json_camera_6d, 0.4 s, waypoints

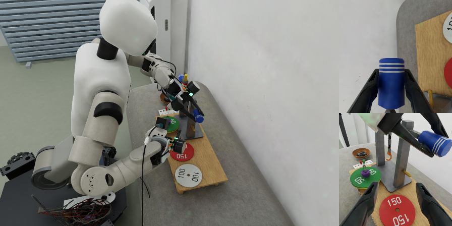R 10 60 818, 39 -44 81, 92 23 -31, 46. L 104 12 846, 69 73 5, -69 63 37, 28. Camera 827, 0 -75 -66
{"right": {"position": [0.010, 0.060, 0.818], "rotation": [0.049, -0.864, -0.500, 0.920, 0.235, -0.314], "gripper": 0.046}, "left": {"position": [0.104, 0.012, 0.846], "rotation": [-0.235, 0.288, -0.928, -0.688, 0.626, 0.368], "gripper": 0.028}}

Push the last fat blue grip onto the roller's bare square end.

{"right": {"position": [0.010, 0.060, 0.818], "rotation": [0.049, -0.865, -0.500, 0.920, 0.235, -0.315], "gripper": 0.046}, "left": {"position": [0.102, 0.002, 0.855], "rotation": [-0.234, 0.288, -0.929, -0.688, 0.626, 0.368], "gripper": 0.023}}
